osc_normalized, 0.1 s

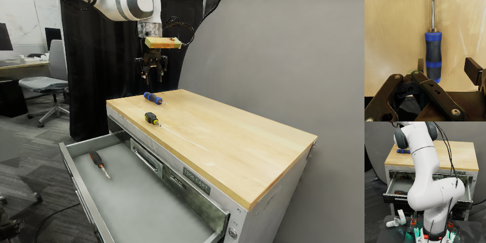R 737 288 101, 8 0 -100, -100 2 -8, 62. Camera 320 -367 265, 62 67 -41, 75 -65 7

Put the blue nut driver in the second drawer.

[0.002, 0.001, 0.003, 0.002, -0.003, -0.002, -0.39]
